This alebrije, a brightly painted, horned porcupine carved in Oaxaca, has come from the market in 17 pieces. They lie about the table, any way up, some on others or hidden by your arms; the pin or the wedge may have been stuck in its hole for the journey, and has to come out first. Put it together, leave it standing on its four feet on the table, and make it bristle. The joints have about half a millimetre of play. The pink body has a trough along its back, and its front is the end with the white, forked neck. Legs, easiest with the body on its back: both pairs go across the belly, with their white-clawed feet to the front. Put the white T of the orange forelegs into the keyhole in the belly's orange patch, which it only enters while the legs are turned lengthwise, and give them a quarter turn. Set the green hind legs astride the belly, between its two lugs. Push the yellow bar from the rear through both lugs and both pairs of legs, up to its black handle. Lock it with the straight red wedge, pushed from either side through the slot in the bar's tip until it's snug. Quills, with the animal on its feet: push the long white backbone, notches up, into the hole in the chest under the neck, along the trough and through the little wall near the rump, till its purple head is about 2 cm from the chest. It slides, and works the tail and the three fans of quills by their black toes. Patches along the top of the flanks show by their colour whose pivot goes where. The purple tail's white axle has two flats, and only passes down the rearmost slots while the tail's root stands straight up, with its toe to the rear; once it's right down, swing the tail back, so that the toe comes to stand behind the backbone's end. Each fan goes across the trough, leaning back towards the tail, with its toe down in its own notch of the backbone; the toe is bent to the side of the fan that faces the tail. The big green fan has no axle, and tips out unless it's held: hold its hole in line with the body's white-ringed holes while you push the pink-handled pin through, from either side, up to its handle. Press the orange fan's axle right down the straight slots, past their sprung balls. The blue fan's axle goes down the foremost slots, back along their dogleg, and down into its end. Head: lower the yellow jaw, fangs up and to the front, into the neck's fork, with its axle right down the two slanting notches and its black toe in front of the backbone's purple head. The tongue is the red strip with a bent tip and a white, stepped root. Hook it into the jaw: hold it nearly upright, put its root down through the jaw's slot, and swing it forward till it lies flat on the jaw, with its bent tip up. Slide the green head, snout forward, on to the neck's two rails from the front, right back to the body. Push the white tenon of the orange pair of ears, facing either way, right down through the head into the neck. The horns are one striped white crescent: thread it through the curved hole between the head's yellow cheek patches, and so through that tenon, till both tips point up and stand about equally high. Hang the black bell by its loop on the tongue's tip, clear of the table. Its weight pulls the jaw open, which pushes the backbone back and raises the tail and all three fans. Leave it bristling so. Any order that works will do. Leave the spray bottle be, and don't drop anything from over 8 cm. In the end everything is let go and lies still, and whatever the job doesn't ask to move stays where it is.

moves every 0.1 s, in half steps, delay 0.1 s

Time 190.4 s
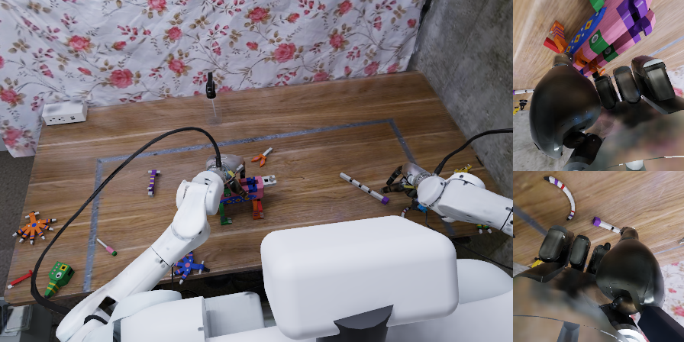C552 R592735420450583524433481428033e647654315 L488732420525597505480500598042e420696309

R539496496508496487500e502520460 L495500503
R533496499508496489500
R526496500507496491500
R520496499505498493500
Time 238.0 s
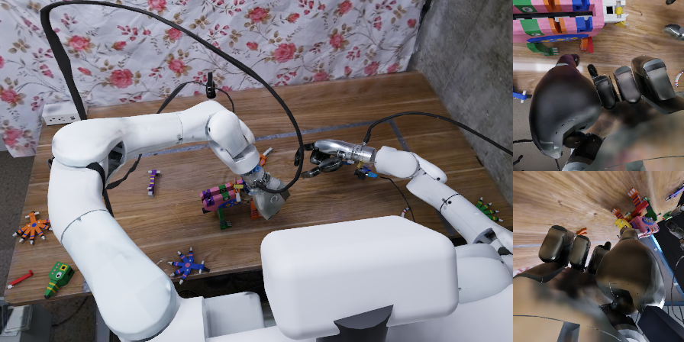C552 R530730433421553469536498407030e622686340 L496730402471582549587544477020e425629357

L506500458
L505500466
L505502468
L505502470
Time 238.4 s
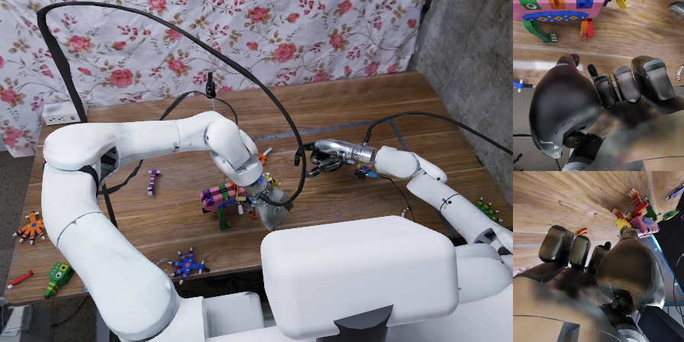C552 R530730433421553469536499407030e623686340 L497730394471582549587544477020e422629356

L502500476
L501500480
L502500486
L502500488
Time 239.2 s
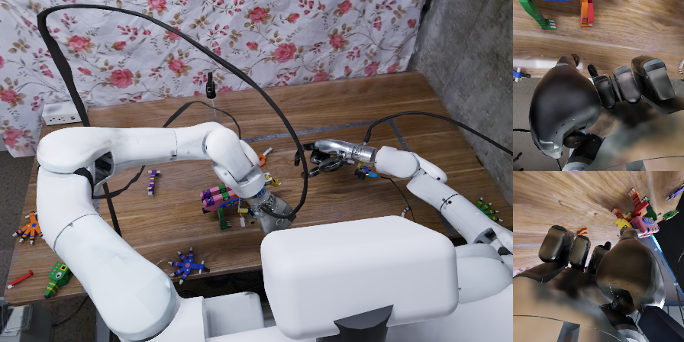C552 R530730433421553469536499407030e623686340 L499730387472582549587544477020e420629354

hold
hold
hold
L502500500e500502500
L512498502501498496500e500508500
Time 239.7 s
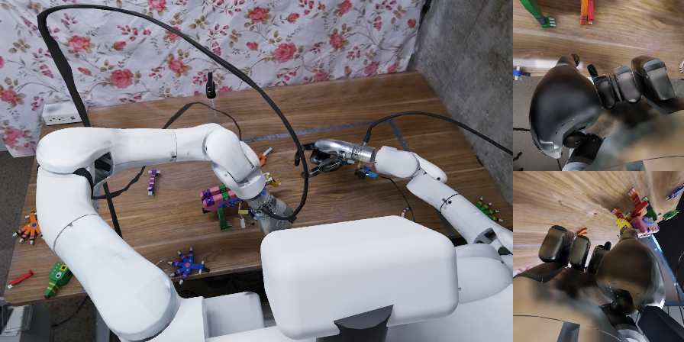C552 R530730433421553469536499407030e623686340 L499730386471582549587544477020e420629354

L526496504499498492500e500516500
L542494504498496488500e500526500
L551492508499492484500e500534500
L561488510499490478500e496542497
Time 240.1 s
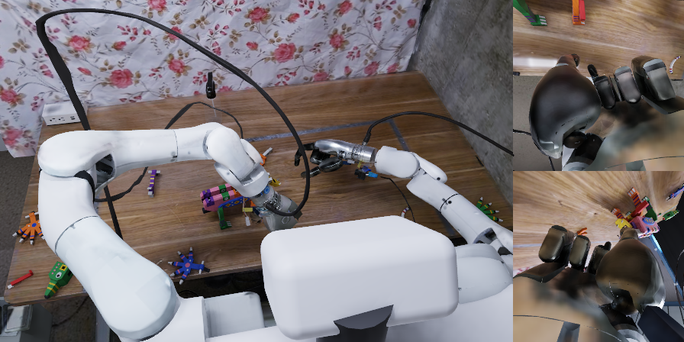C552 R530730433421553469536499407030e623686340 L504728388475584549590538479020e420632354

L567484512498488475500e495552493
L568480517496484473500e497558491
L568476521495482469500e496564487
L562472528495478467500e493570483
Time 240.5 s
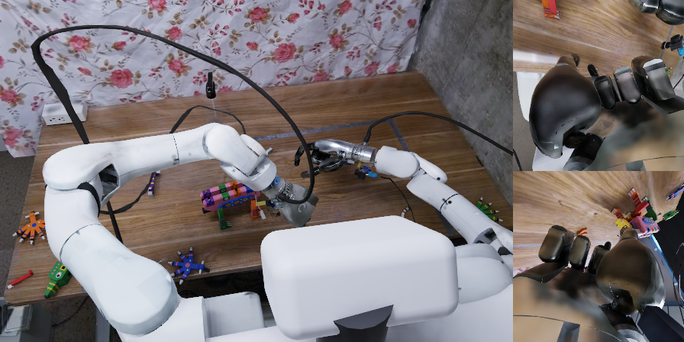C552 R530730433421553469536499407030e623686340 L517723392486587547597522488020e420641353

L553468535493474467500e493574477
L542466543491470464500e492578472
L527466551491466464500e491580464
L505472557489462464500e490582458
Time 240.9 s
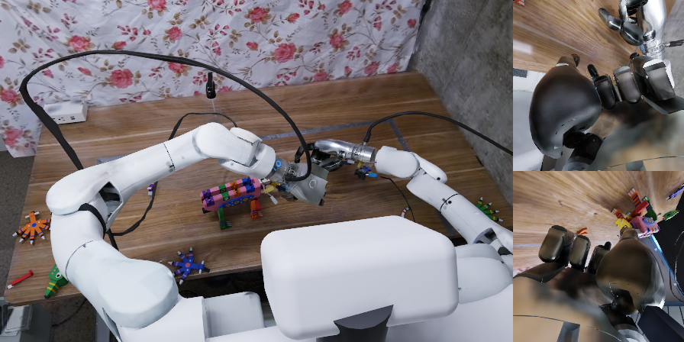C552 R530730433421553469536499407030e623686340 L527714400499590543600498505020e418654349

L484478562487458466500e490582450
L459488569485454467500e491580442
L436496571485452467500e490578436
L408510569483448469500e487574427
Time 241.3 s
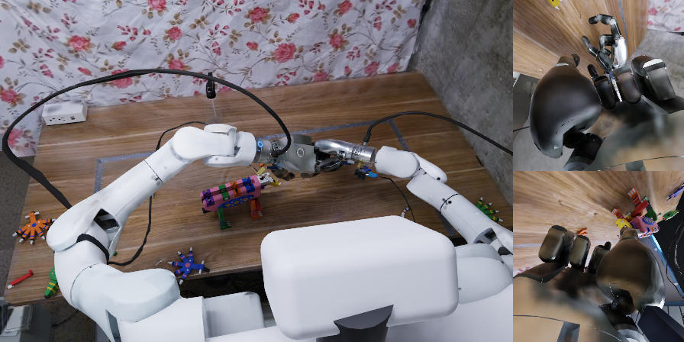C552 R530730433421553469536499407030e623686340 L523707415509592539591476534020e416669340

L381526562480446473500e486570419
L358544555479444477500e487564413
L336558541479442479500e488558407
L318570524477442480500e487550401
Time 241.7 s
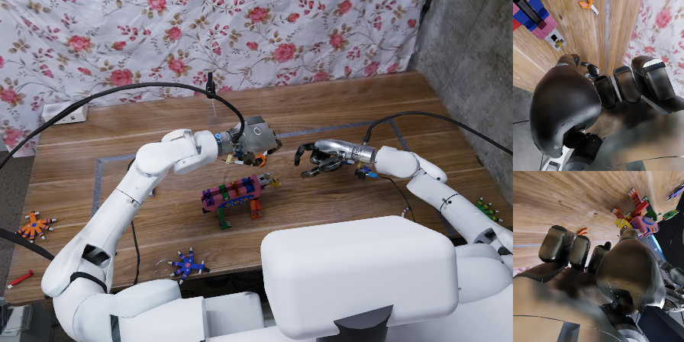C552 R530730433421553469536499407031e623686340 L499709429513593533566467567020e414681325

L301580505476442484500e486540397
L288588485476442488500e486530395
L279590464477442490500e486522393
L276590443477444494500e488514393
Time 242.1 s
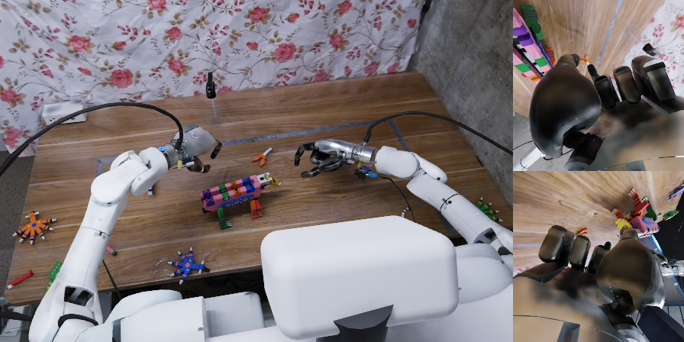C552 R530730433421553469536499407031e623686340 L460720431512596526530472591020e411687306

L276588421476446496500e488504395
L280578403478448499500e490496397
L284570390478448501500e489488399
L296558377479452503500e490480405
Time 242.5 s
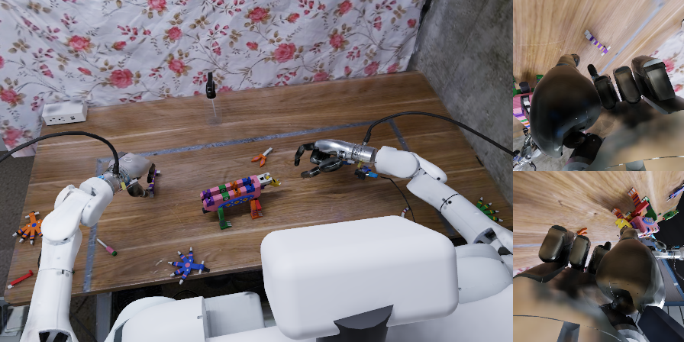C552 R530730433421553469536499407031e623686340 L416733418506599516494484599020e408688287

L306544371481454505500e490474409
L320530367483458505500e493470418
L334520367483462507500e493466426
L350508371485466508500e492464434
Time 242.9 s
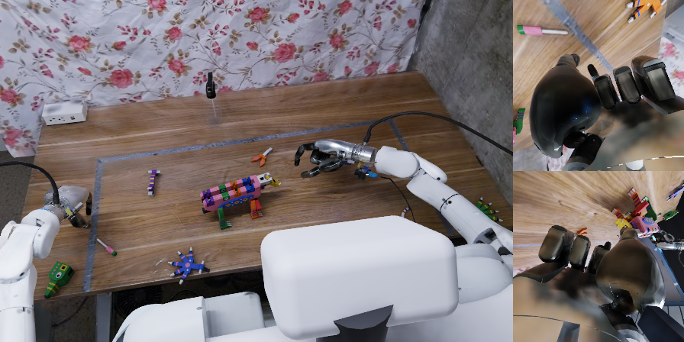C552 R530730433421553469536499407031e623686340 L378738395500600506464494593020e407683271

L367498380487468508500e493462440
L382490389489472508500e494464448
L398486399489476506500e495466457
L413484412491478507500e496468463
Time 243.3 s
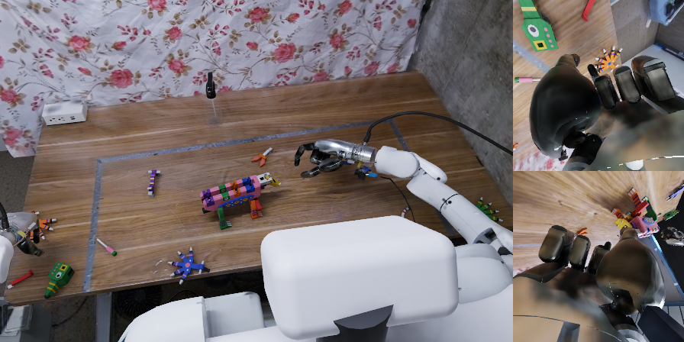C552 R530730433421553469536499407031e623686340 L353736373494600498446498584020e406676261

L428482426493482507500e497472469
L446486441493488505500e497478477
L462490456495492503500e498482486
L478494472498494502500e500488490
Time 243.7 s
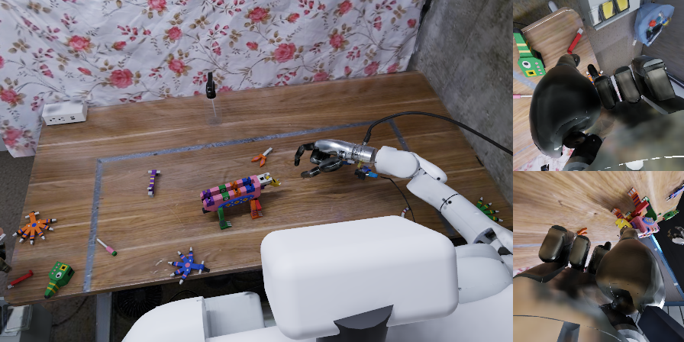C552 R530730433421553469536499407031e623686340 L340732361490599494437499577020e405672255

L490500486e499494496
L497502495
hold
hold
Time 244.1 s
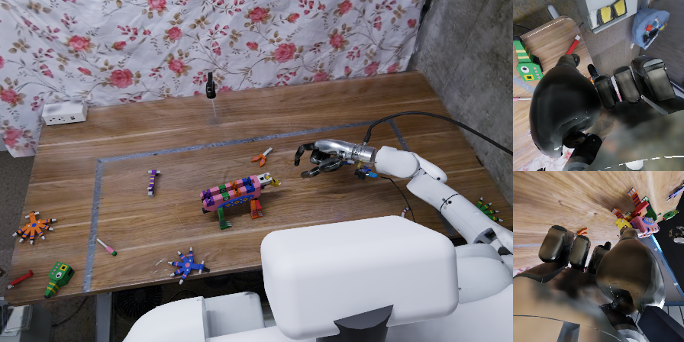C552 R530730433421553469536499407031e623686340 L338731359490599493435499576020e405671254

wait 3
L502506502498500500505
L505510507500500500505
L513524518
L518532527
L524536530
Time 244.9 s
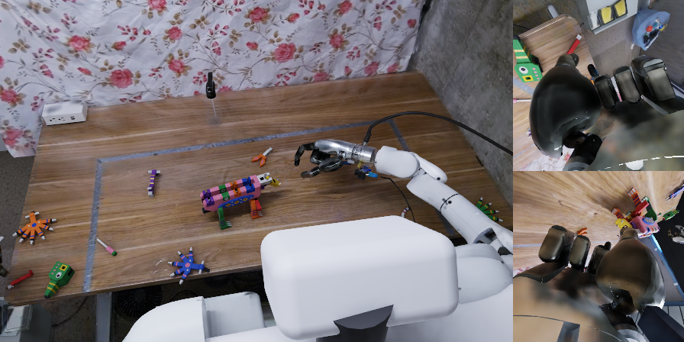C552 R530730433421553469536499407031e623686340 L339735360490599492435499576023e405671255

L519530531
L514520526
L511516520
L509514518
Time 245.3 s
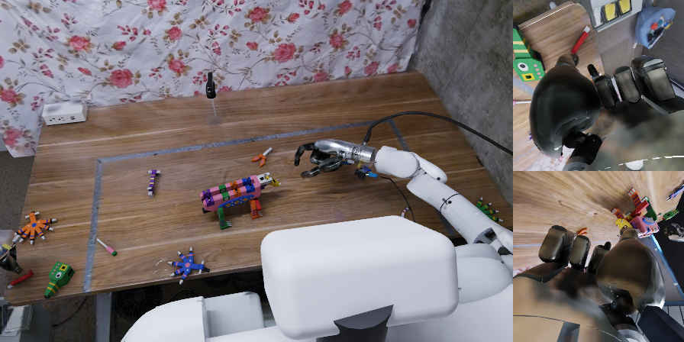C552 R530730433421553469536499407031e623686340 L343741365490599492435500576023e405674258

L510514516
L508510513
L504508513
L503504509
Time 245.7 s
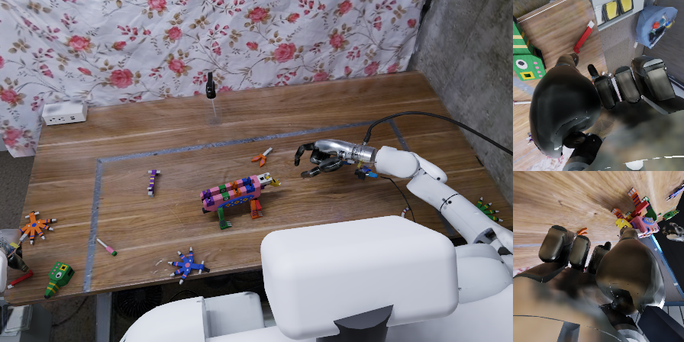C552 R530730433421553469536499407031e623686340 L345743367490599492435500576023e405675259

L503506509
L504508511
L507508509
L503502507
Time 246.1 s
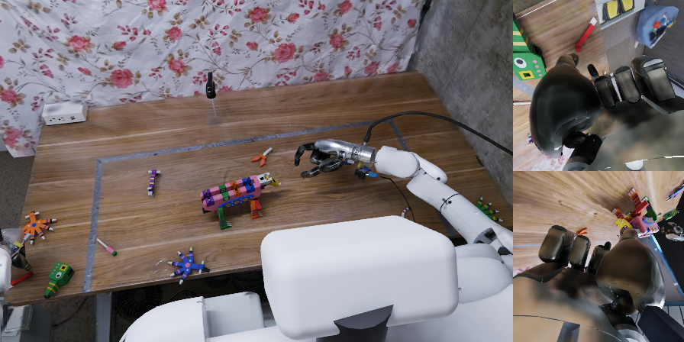C552 R530730433421553469536499407031e623686340 L345745368490599492435500576023e405675260

L499498504
hold
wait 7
L498512500
L496522499500502502500
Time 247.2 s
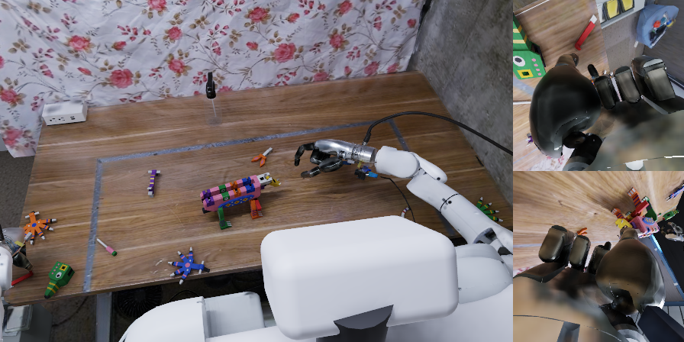C552 R530730433421553469536499407031e623686340 L345745369490599493435499576023e405676261

L497536495
L497540495
L497538495500502500500
L498522498
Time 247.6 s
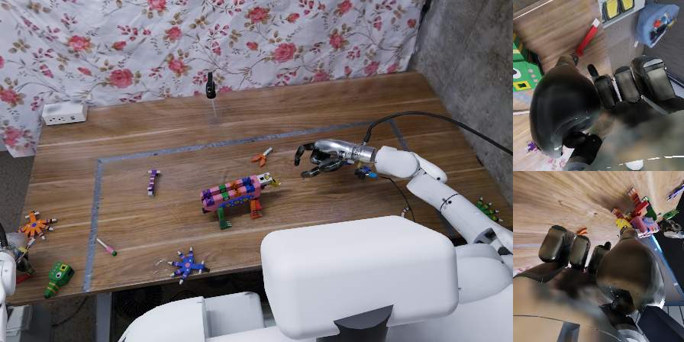C552 R530730433421553469536499407031e623686340 L344752369489599493436498577023e405677262

L498518498
L498518500
L500520498
L500516498
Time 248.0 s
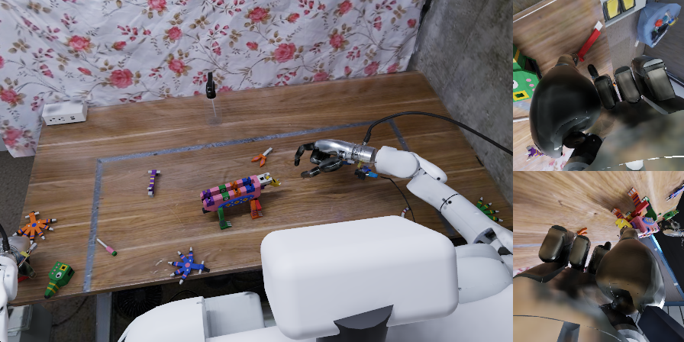C552 R530729433421553469536499407031e623686340 L344755369488599493437498577023e405678263

L500514498
L500516498
L502512498
L502508498
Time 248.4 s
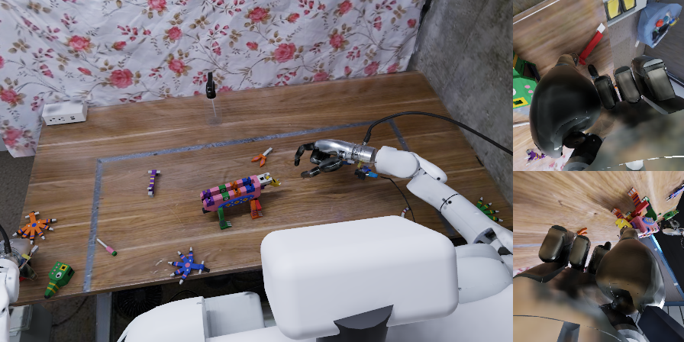C552 R530729433421553469536499407031e623686340 L343758368488599493437498577023e406678263

L502506500
L502506498500500498490
L502504498500500498490
L500504500500500500482
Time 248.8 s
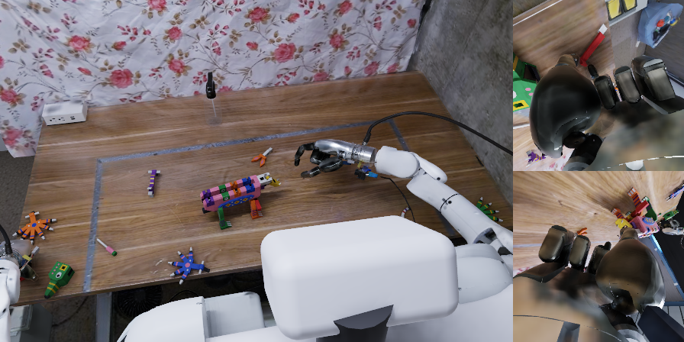C552 R530729433421553469536499407031e623686340 L343759368489599493437498577018e406679264

L500502500500500500486
hold
hold
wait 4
R502504502502504500490
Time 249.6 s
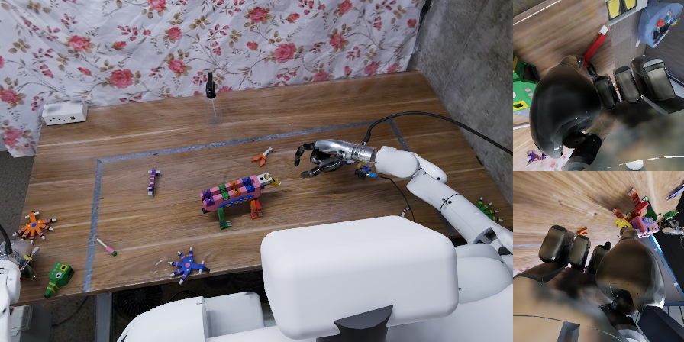C552 R530729433421553469536499407031e623686339 L343759368488599493437498578007e406679264

R505506505504510499490
R511514510509520497500
R514518512512528498500
R517522511512532498500
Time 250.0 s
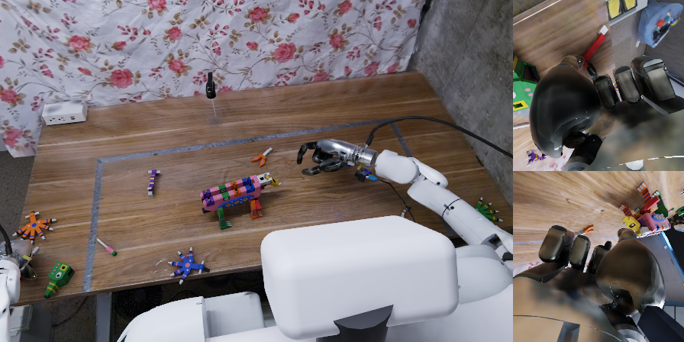C552 R532731436419555480526503403023e625687335 L343759368489599493437498577007e406679264

R517522511513534496500
R515520510513532496500
R511518508512528498500
R507514505508520499500
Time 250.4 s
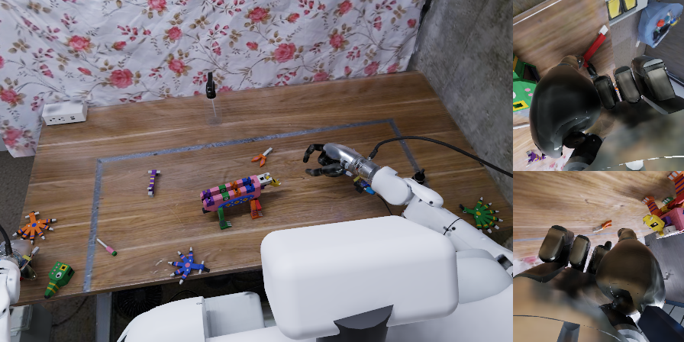C552 R536735440419558505503513401023e627689326 L343759368489599493437498577007e406679264

R504512503506516499500
R505508507506516499500
R503508505506516501500
R503510505506516501500
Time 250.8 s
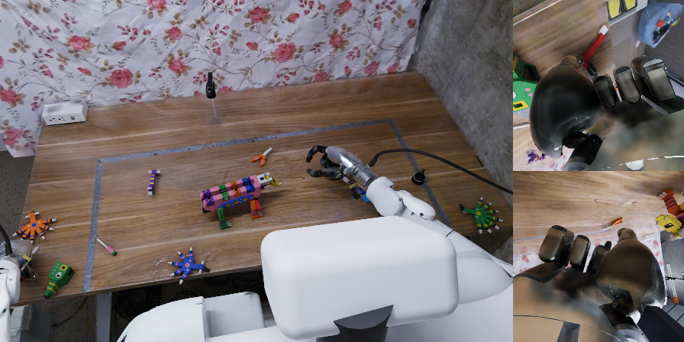C552 R537737441421558519490518402023e626692321 L343759368489599493437498577007e406679264

R502508502502508500500
R500508500502506500500
R501506504504510499500
R498508500502508500500
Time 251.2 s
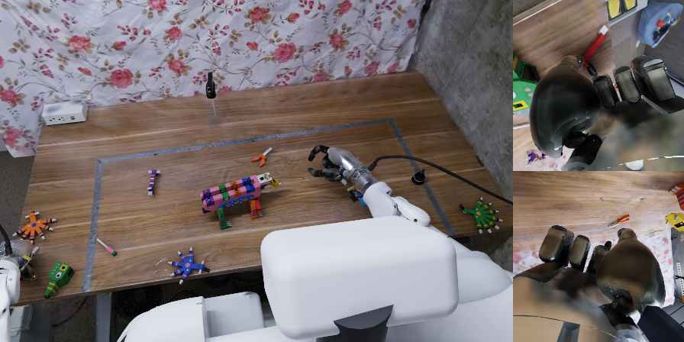C552 R539738443423558527483522404023e624694319 L343759368489599493437498577007e406679264

R495504495
R497502495
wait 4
L502492500
L502484500
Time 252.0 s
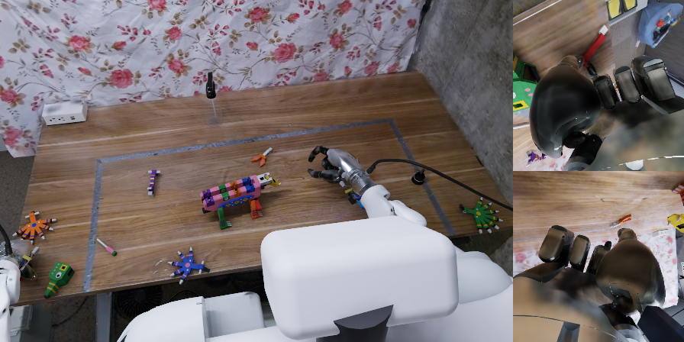C552 R538738443423557529481522404023e623695318 L343759368489599493437498577007e406678263

L515460508502502498496
L526436516
L549420524505504497496
L566418529507504495496
